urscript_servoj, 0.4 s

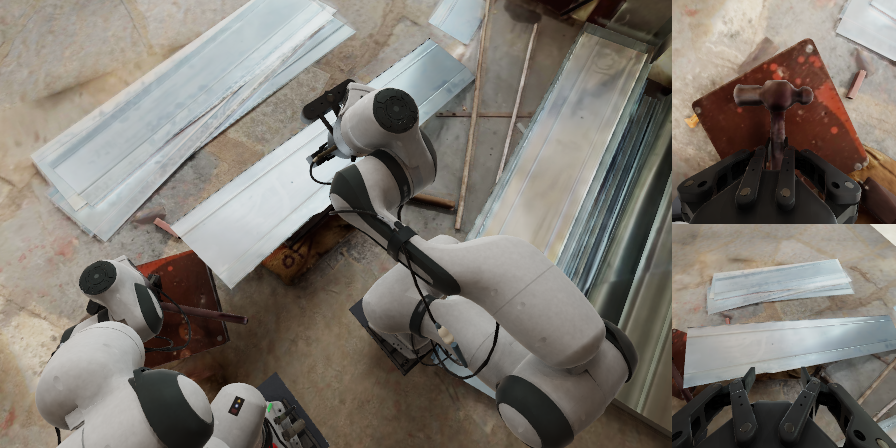R joints -1 -62 -8 -161 -5 125 -3, 348 -299 535, 44 1 -90, -3 -100 -3, 75. L joints 27 -4 -28 -158 7 157 -49, 407 258 247, 6 9 -99, 66 -75 -3, 23. Camera -17 -17 1343, 25 -21 -94, -64 -77 0
servoj([-0.0215, -1.0894, -0.1466, -2.8145, -0.0833, 2.1795, -0.0609]) # right
rq_move(39) # right
servoj([0.4744, -0.0735, -0.4900, -2.7489, 0.1163, 2.7355, -0.8469]) # left
rq_move(189) # left

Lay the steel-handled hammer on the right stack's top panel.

servoj([-0.0535, -0.7804, 0.0027, -2.5520, -0.0208, 1.9925, 0.2195]) # right
rq_move(102) # right
servoj([0.3219, -0.3321, -0.3894, -2.7187, -0.0932, 2.4901, -0.3115]) # left
rq_move(254) # left
